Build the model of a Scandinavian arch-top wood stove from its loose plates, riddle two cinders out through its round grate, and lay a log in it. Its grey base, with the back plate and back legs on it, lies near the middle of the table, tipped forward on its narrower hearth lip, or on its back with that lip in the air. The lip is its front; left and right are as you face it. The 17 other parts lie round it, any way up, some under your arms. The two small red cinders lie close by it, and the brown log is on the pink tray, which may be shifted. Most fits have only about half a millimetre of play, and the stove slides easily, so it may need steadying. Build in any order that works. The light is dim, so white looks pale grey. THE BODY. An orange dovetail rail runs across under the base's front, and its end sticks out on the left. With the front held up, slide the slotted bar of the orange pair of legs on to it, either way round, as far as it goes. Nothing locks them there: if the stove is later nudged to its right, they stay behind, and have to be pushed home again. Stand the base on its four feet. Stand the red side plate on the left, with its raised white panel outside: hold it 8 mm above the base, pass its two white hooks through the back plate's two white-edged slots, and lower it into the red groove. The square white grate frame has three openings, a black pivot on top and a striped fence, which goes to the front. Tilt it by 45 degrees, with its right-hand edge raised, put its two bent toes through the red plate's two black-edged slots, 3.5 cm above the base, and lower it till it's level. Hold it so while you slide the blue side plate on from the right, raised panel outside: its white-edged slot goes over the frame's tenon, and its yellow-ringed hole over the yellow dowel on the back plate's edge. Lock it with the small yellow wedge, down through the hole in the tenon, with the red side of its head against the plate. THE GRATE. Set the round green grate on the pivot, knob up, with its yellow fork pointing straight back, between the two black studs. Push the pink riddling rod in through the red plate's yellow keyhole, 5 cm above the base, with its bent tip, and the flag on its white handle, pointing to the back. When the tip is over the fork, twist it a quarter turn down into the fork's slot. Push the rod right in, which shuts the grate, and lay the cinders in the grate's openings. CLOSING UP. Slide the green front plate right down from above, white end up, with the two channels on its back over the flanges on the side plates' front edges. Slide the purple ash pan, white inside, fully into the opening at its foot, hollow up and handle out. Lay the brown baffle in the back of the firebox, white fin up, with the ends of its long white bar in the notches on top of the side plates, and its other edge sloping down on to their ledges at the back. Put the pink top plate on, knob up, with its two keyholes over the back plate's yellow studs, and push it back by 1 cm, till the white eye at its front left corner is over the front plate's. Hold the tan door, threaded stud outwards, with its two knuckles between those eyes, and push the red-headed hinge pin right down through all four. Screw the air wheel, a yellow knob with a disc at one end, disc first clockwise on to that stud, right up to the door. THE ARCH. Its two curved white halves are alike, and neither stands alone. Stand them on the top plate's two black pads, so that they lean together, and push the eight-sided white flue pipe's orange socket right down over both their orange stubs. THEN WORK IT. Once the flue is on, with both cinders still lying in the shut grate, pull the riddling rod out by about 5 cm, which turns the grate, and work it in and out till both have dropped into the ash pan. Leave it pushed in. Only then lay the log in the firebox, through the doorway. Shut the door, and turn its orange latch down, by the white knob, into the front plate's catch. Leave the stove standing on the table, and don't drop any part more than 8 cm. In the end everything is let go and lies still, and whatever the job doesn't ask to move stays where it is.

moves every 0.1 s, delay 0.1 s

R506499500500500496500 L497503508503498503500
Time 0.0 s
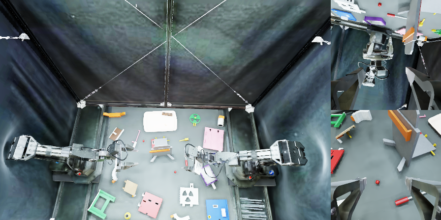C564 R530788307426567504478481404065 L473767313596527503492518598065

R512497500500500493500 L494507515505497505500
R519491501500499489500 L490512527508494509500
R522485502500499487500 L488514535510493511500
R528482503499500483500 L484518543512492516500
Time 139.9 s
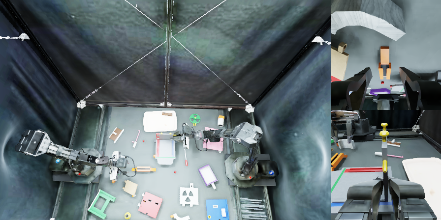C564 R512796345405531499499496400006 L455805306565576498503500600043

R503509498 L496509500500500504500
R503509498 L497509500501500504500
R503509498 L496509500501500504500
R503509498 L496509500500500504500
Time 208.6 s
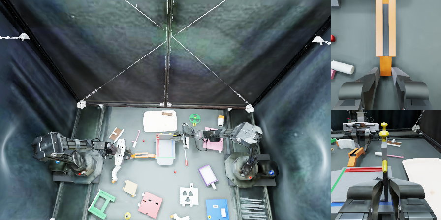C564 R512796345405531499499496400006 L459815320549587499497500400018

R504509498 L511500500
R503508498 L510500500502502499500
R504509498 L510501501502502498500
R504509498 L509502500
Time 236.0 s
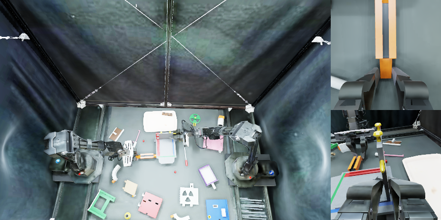C564 R511796347405530496500486401007 L466818319532595501504500400018

R504507499 L511497499
R504507499 L512497500
R504507499 L513497500
R504507499 L513497500
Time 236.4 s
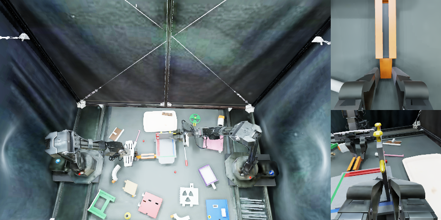C564 R511796347405530496500486401007 L467818318532595501504500400018

R504507499 L514497500
R504506499 L514497500
R504507499 L511497499
R504507499 L509497500
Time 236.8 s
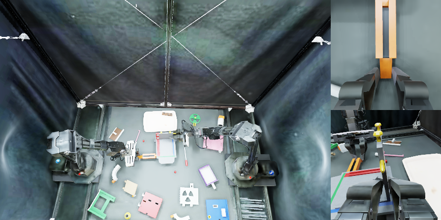C564 R511796347405530496500486401007 L469818318532595501504500400018

R504507499 L505499500
R504506499 L503500500500501500500
R504506499 L503499501
R504506499 L503500501
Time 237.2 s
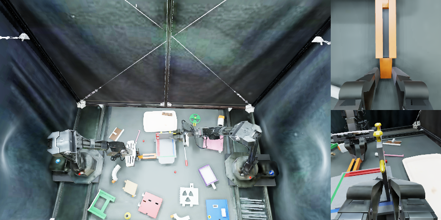C564 R511796347405530496500486401007 L469818318532595501504500400018

R504506499 L504499501
R504506499 L503500500
R504507499 L503500500
R504507499 L503500501
R504507499 L504499501
R504507499 L503499501
R504507500 L503499500
R504507499 L503500500
R504507499 L504499501
R504507499 L504499501
R504507499 L503499501
R504507499 L504499501
R504506499 L509498500
R504506499 L513497499500501498500
R504506499 L512497500
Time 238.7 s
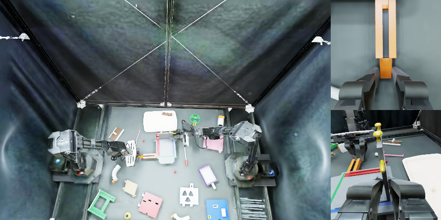C564 R511796347405530496500486401007 L470818319532595501503500400018

R504506499 L511497499
R504507499 L512498499
R504506499 L513498499
R504507499 L513498499
